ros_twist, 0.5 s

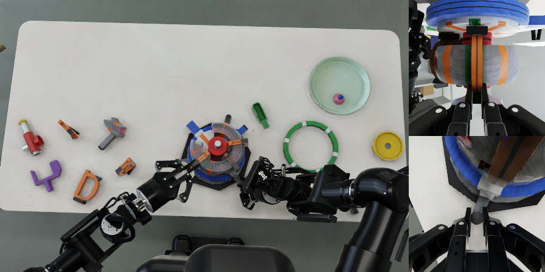R 287 -75 47, 18 42 -89, 92 -40 0, 18. L 315 68 162, 64 -73 -26, 75 66 -1, 12. Camera 140 29 1358, 21 1 -98, 5 -100 0

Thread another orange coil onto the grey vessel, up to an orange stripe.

right_twist: {linear: {x: -0.025, y: 0.031, z: 0.000}, angular: {x: 0.00, y: 0.00, z: 0.00}}
right_gripper: {position: 0.017}
left_twist: {linear: {x: 0.000, y: 0.000, z: 0.000}, angular: {x: 0.00, y: 0.00, z: 0.00}}
left_gripper: {position: 0.000}
